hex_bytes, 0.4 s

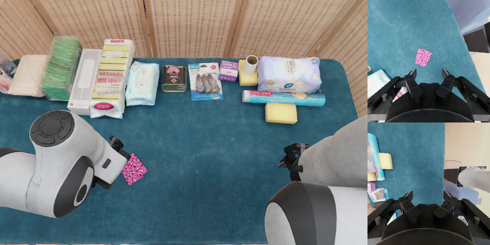R 218 544 65, -2 100 -2, -5 -3 -100, 85. L -218 697 141, -1 100 1, -52 0 -86, 72. Camera 860, -1 93 37, 100 1 0

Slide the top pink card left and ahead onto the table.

8008008008008008000018596F3A958127F79E6272
